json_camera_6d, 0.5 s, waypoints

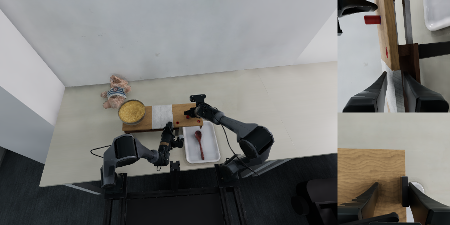R 166 -2 987, 4 2 100, 100 -7 -3, 46. L 8 75 973, 19 -68 71, -3 72 70, 24. Camera 1000, -3 -52 -86
{"right": {"position": [0.166, -0.002, 0.987], "rotation": [-0.065, -0.998, 0.021, 0.997, -0.065, -0.034], "gripper": 0.046}, "left": {"position": [0.008, 0.075, 0.973], "rotation": [0.982, 0.152, -0.116, -0.029, 0.718, 0.695], "gripper": 0.024}}

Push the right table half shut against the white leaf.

{"right": {"position": [0.166, -0.010, 0.973], "rotation": [-0.061, -0.998, 0.018, 0.998, -0.061, -0.009], "gripper": 0.046}, "left": {"position": [0.008, 0.077, 0.968], "rotation": [0.982, 0.148, -0.121, -0.020, 0.710, 0.704], "gripper": 0.025}}
